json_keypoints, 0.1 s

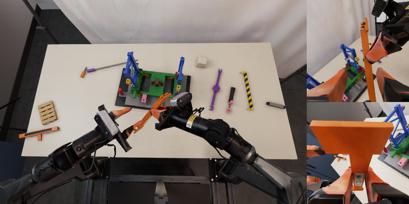R 190 9 356, 42 81 -41, 56 -59 -58, 20. L 156 85 390, 60 -73 -32, -80 -58 -17, 43. Camera 2 -3 980, 33 3 -94, 2 -100 -3
{"right": {"points": [139.7, -87.4, 405.6, 179.2, 21.1, 367.3, 201.5, -2.4, 344.3]}, "left": {"points": [84.7, 173.0, 428.6, 131.2, 66.5, 385.0, 181.8, 103.2, 395.6]}}

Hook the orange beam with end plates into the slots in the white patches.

{"right": {"points": [136.5, -80.7, 428.5, 184.7, 26.0, 400.7, 195.2, 15.9, 387.1]}, "left": {"points": [84.6, 173.0, 428.6, 130.7, 66.2, 384.9, 182.1, 103.4, 395.6]}}
